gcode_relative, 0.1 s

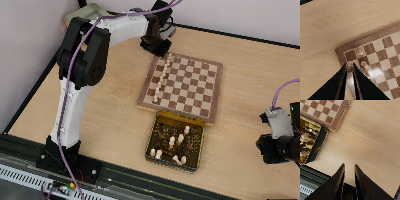R 176 -241 134, 37 17 -91, 42 -91 0, 20. L 495 132 69, 40 -14 -91, -34 -94 0, 11. Camera -119 6 725, 51 14 -85, 27 -96 0

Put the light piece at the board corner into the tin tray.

T1 G91 G1 X0.0 Y0.0 Z0.0 A0.0 B0.0 C0.0 S19.5
T2 G91 G1 X-22.6 Y-6.1 Z3.1 A0.3 B0.3 C-6.0 S0.0
